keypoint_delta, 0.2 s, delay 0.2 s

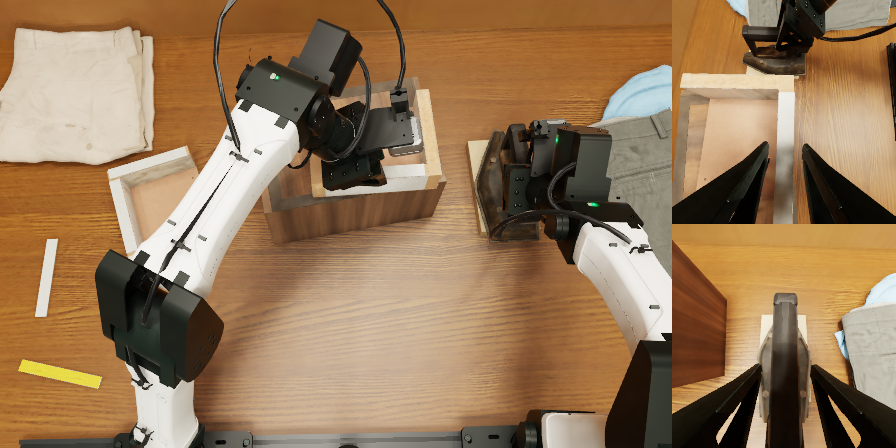R 283 790 370, -2 78 63, 100 -1 5, 54. L 51 694 338, 55 83 3, 7 -1 -100, 36. Camera 907, -1 94 35, 100 1 0

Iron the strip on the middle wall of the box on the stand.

R500499500553500503446500497 L500511501500500504500500495
